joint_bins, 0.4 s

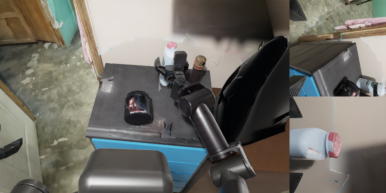R joints -44 -19 33 -87 -47 31 -27, 736 -96 149, 95 16 -27, 14 -99 -8, 103. L joints 26 24 75 -151 8 72 -87, 266 439 195, 76 -32 -57, -39 -92 1, 103. Camera 0 -48 867, 57 5 -82, 10 -100 0

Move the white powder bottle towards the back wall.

128 128 128 128 128 127 128 100 128 128 128 128 128 128 128 255
